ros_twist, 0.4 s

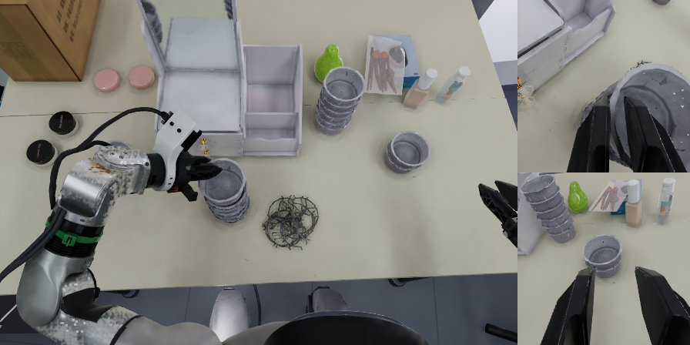R 267 -295 172, 87 32 -38, 27 -94 -19, 29. L 290 146 149, 34 -67 -66, -69 -66 32, 10. Camera 70 62 694, 37 2 -93, 5 -100 0

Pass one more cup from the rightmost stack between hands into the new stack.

right_twist: {linear: {x: 0.000, y: 0.000, z: 0.000}, angular: {x: 0.00, y: 0.00, z: 0.00}}
right_gripper: {position: 0.030}
left_twist: {linear: {x: 0.000, y: 0.001, z: -0.028}, angular: {x: 0.00, y: 0.00, z: 0.00}}
left_gripper: {position: 0.000}
